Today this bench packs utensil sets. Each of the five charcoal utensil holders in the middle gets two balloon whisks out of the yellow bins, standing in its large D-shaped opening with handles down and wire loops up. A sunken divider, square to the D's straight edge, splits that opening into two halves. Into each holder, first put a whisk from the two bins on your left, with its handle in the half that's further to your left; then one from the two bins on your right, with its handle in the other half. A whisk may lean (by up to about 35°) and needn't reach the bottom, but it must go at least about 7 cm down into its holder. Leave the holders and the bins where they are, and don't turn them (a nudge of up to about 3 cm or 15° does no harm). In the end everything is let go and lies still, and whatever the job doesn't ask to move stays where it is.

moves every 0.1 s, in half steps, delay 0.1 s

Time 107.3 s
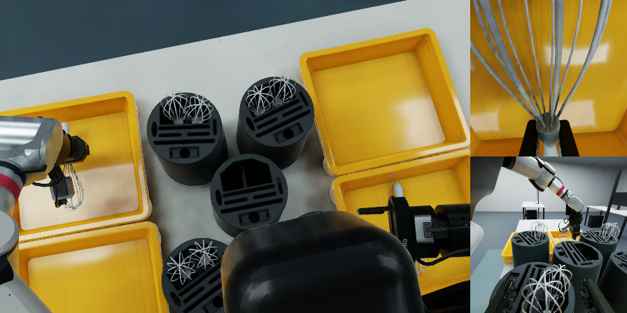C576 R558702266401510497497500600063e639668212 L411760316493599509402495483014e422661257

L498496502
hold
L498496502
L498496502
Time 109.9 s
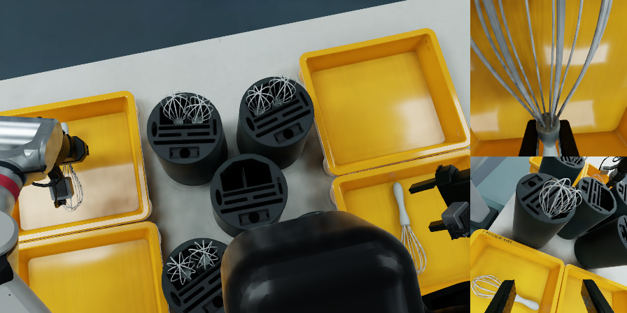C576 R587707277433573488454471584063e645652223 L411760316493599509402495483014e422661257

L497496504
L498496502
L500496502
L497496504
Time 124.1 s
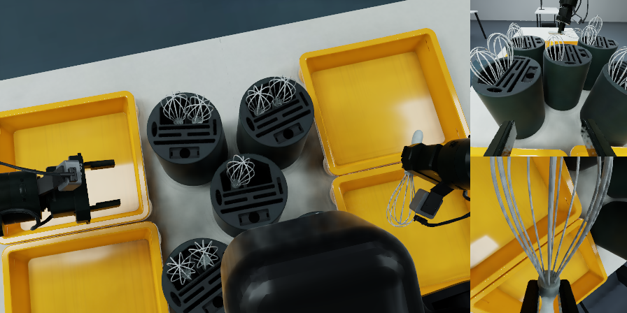C576 R591724304471594519416465542014e645650239 L453713292593533518521496402062e404663223

R456392525497520522490e500478510
R465416513498514518490e501484506
R479450504498508510490e501490504
R492482500e499494504
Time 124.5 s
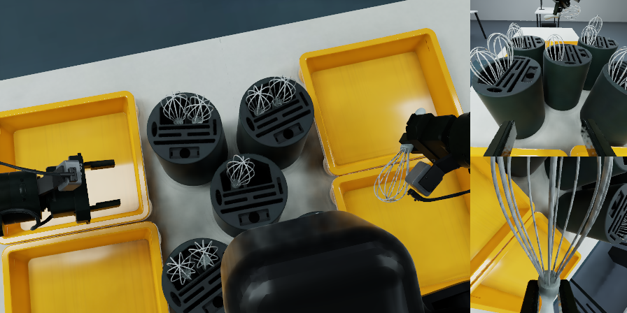C576 R584706307461590521427456553014e646647241 L453713292593533518521496402062e404663223

R500496500
hold
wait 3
R490502498496506507490e500510500
R462506494486522528490e497540493
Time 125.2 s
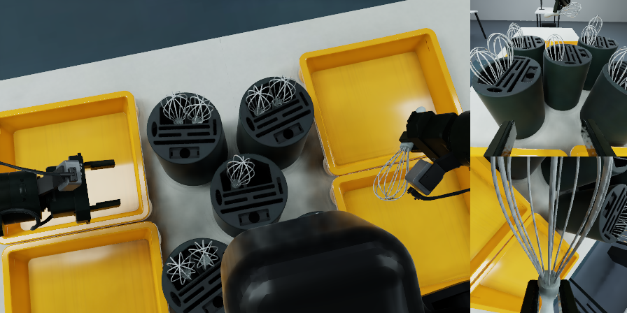C576 R583706307460589521429455554014e645650241 L453713292593533518521496402062e404663223

R422510490470538555490e490580490
R378504489455546576490e475612495
R339488487442544590490e456632505
R314464481431532594490e434636521
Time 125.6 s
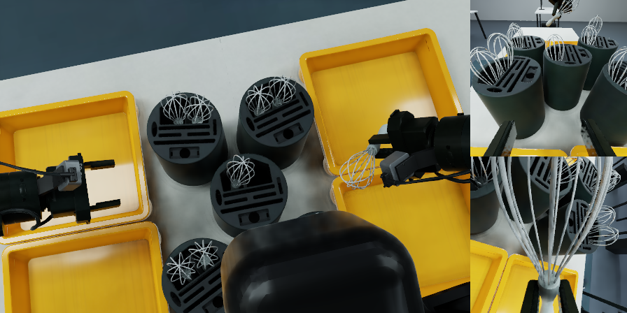C576 R563706305429569515470451582014e641665240 L453713292593533518521496402062e404663223

R307442474428516589490e419626534
R323428467433502576490e412604539
R358432466443494555490e421576536
R413454476466492534490e448542526
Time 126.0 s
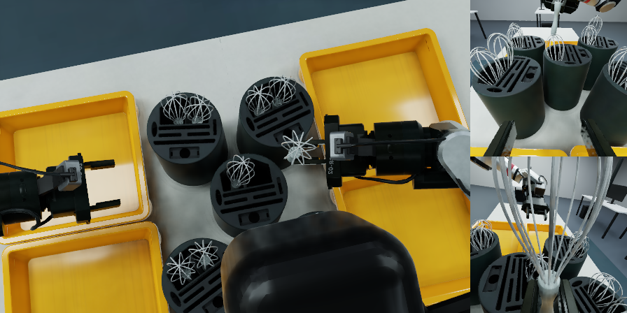C576 R523692299402517499498496600014e626688246 L453713292593533518521496402062e404663223

R466482489489496514490e479516510
R492500498
hold
hold
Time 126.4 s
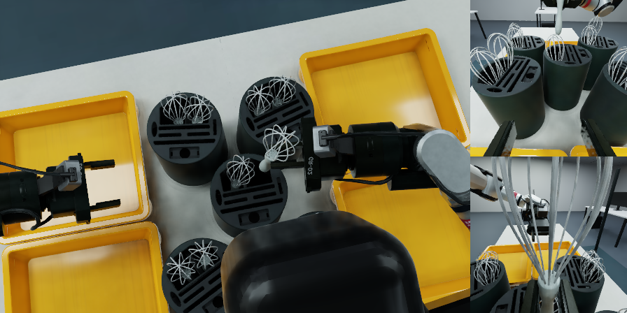C576 R519690298401511497497501600014e621693248 L453713292593533518521496402062e404663223

hold
R500512500
R504522501
R504528499
R500528498
R498528498
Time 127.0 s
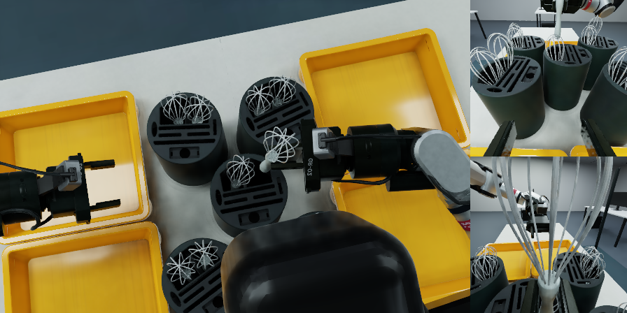C576 R519694298401511497497500600014e620694247 L453713292593533518521496402062e404663223

R498528498
R498528498
R498528498
R498528498
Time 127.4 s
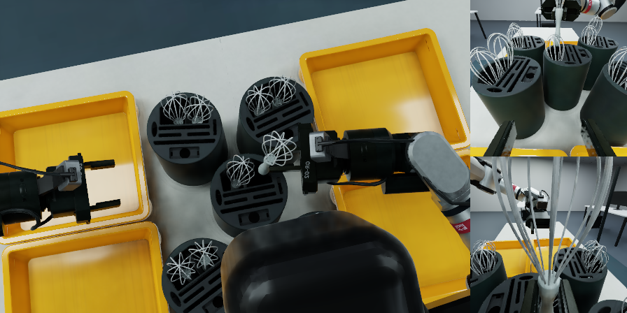C576 R519699298401511497497500600014e618696246 L453713292593533518521496402062e404663223

R498528498
R498528498
R496528497
R496528497
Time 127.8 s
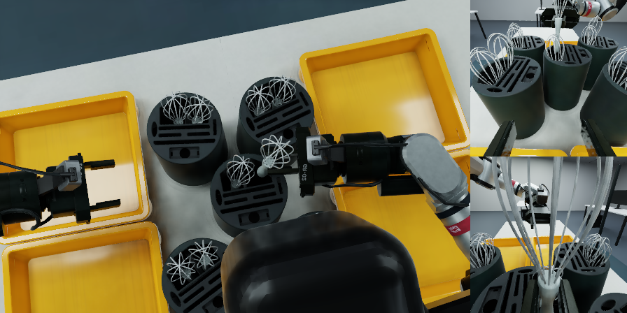C576 R519704298401511497497500600014e617697245 L453713292593533518521496402062e404663223

R499528496
R498528498
R498528498
R498522498498498500514
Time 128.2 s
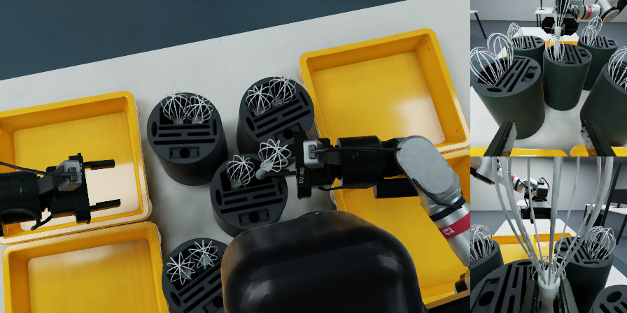C576 R518710298401511497497500600014e615699244 L453713292593533518521496402062e404663223

R498514498498498500506
R498508500
R498506498
R498504498500500500540
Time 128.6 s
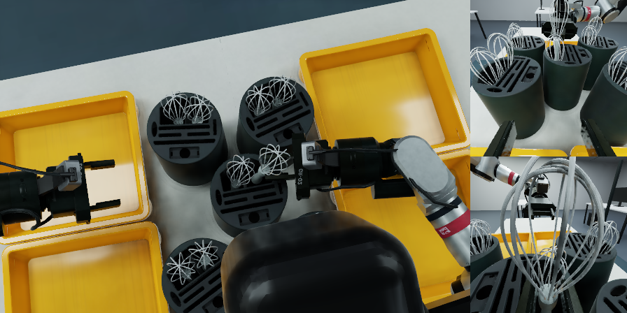C576 R518713298401511496496501600020e614699244 L453713292593533518521496402062e404663223

R498502498500500500540
R500500498500500500530
R500500498500500500510
hold
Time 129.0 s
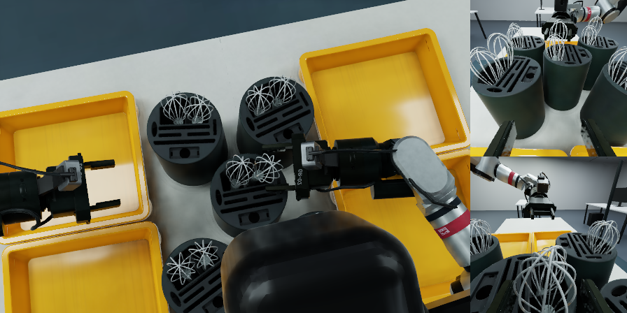C576 R518713297401511496496501600061e614700244 L453713292593533518521496402062e404663223

hold
hold
hold
R504488499
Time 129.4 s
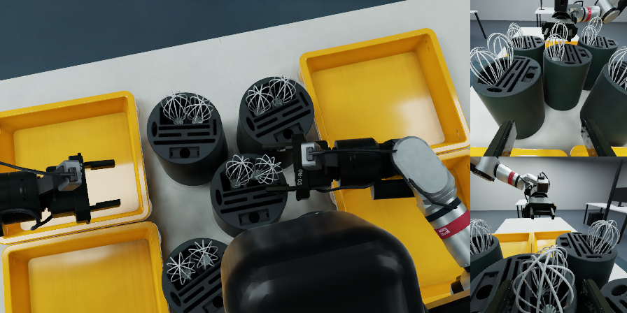C576 R518713297401511496497501600062e614699244 L453713292593533518521496402062e404663223

R506478499
R510474502
R510472502
R510472502
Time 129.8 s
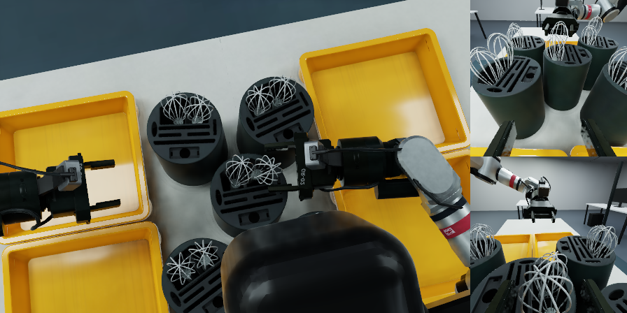C576 R520708297401511496496501600062e616698244 L453713292593533518521496402062e404663223

R510472502
R510472502
R510472502
R505484503
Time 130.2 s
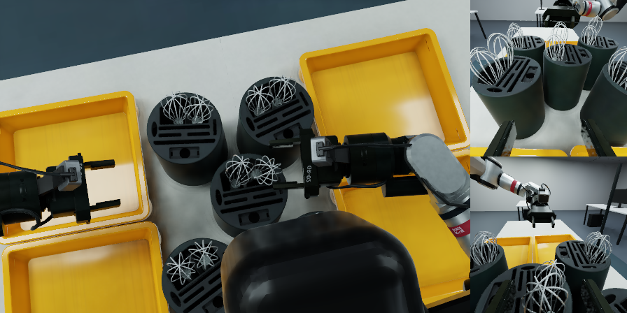C576 R521703297401511496496501600062e618696244 L453713292593533518521496402062e404663223

R504494503
hold
hold
hold
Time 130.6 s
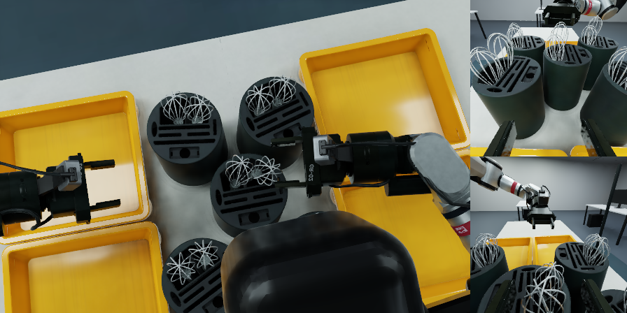C576 R521702297401511496496501600062e619696244 L453713292593533518521496402062e404663223

hold
hold
hold
R518492504e510492500
R562472507500498498500e535472497
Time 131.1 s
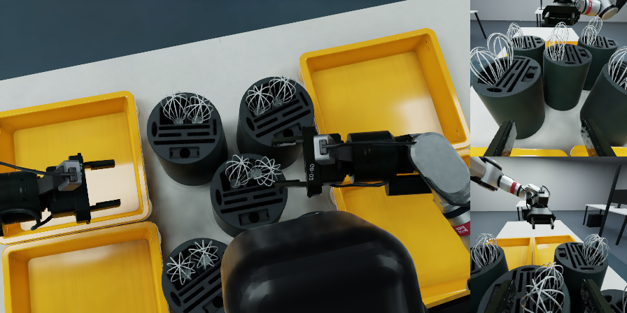C576 R522702298401511496496501600062e620695244 L453713292593533518521496402062e404663223

R605446508503496495500e559448494
R616426502505494495500e567434492
R598422492507492495500e557434494
R561446490507492495500e536454495
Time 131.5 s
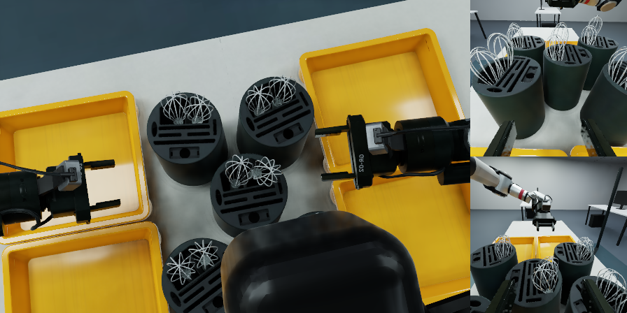C576 R544687298401514492492499600062e630685243 L453713292593533518521496402062e404663223

R524478495e515480499
R506498499
hold
hold
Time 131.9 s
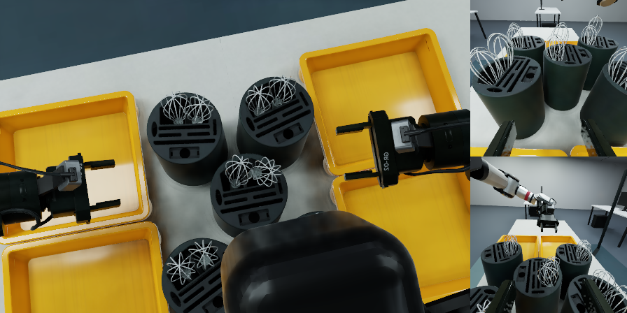C576 R547684297402515490490497599062e634680243 L453713292593533518521496402062e404663223

hold
hold
hold
hold
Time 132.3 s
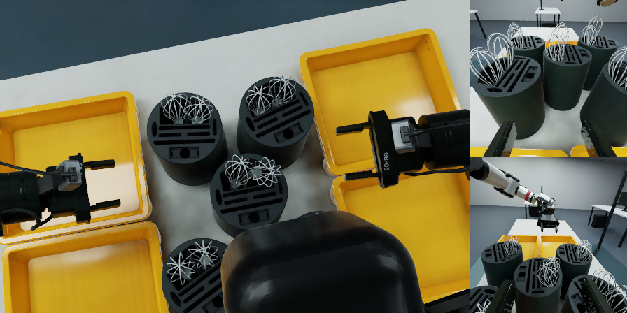C576 R547684297402515490489497599062e634680243 L453713292593533518521496402062e404663223

hold
hold
hold
hold
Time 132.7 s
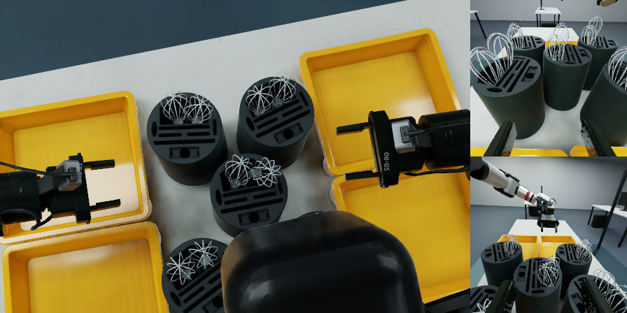C576 R547684297402515490490497599062e634680243 L453713292593533518521496402062e404663223

hold
hold
hold
hold
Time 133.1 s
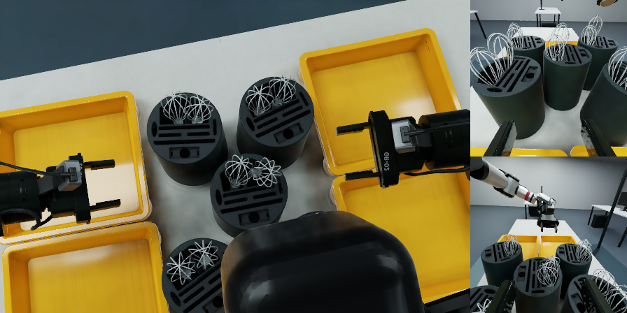C576 R547684297402515490490497599062e634680243 L453713292593533518521496402062e404663223

done
